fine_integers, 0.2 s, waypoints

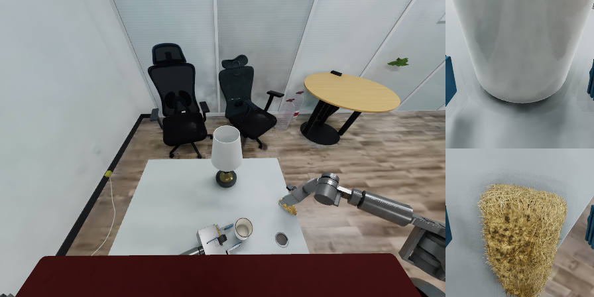R 356 -341 64, 18 11 -98, 52 -86 0, 74. L 196 -56 30, 40 -85 -35, -91 -42 0, 74. Base. Camera 54 -5 799, 67 0 -75, -1 -100 -1
35647,-34150,6390,-29521,-8212,-3172,7400,19633,-5557,3038,18359,-11652,12704,7400,0,0,0

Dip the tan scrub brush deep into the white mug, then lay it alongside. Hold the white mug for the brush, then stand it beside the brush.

35895,-34359,6009,-29571,-8148,-3197,7400,20002,-6293,2815,18347,-11642,12722,7400,-15,-26,3
